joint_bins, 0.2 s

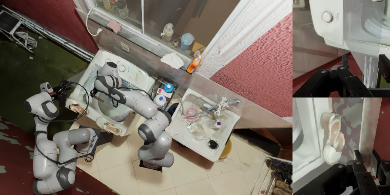R joints -3 30 57 -98 22 113 -24, 334 251 637, -54 44 -71, -70 23 68, 16. L joints 22 -58 9 -165 -30 133 -27, 359 413 698, 62 -20 -76, -72 24 -65, 46. Camera 162 -201 1899, 19 4 -98, 21 -98 0

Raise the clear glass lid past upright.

127 139 126 147 130 109 130 0 128 128 128 128 128 128 128 134
